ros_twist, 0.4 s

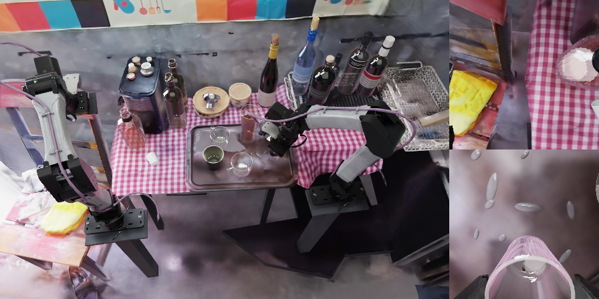R 189 -207 69, 16 16 -97, 72 -70 0, 47. L 276 446 297, 45 0 -89, 1 -100 1, 90. Camera -446 76 1081, 54 -7 -84, -13 -99 0

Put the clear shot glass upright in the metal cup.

right_twist: {linear: {x: 0.001, y: 0.001, z: 0.026}, angular: {x: 0.01, y: -0.01, z: 0.00}}
right_gripper: {position: 0.002}
left_twist: {linear: {x: 0.000, y: 0.000, z: 0.000}, angular: {x: 0.00, y: 0.00, z: 0.00}}
left_gripper: {position: 0.090}
